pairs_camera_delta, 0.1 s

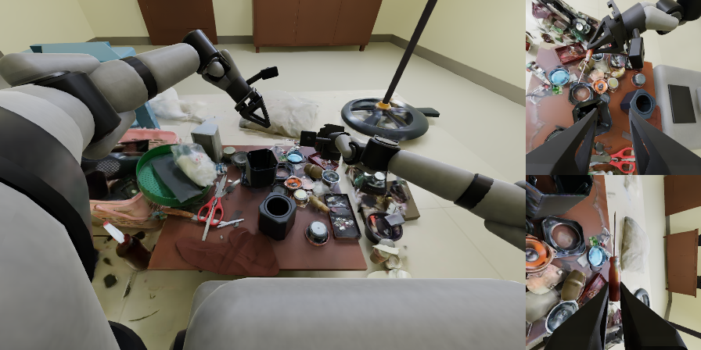R 176 -107 666, -33 -15 93, 11 -99 -12, 14. L 9 -153 571, 65 65 38, 2 49 -87, 41. Base. Camera 578, 1 -70 -72

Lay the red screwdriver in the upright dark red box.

R: position x=+15 y=+4 z=+14 rotation rx=-5.6 ry=+0.7 rz=+5.7 grip=-14 | L: position x=+1 y=+1 z=-1 rotation rx=-0.1 ry=+0.2 rz=+0.0 grip=+1 | base forward=+0 left=+0 turn_left=+0.0
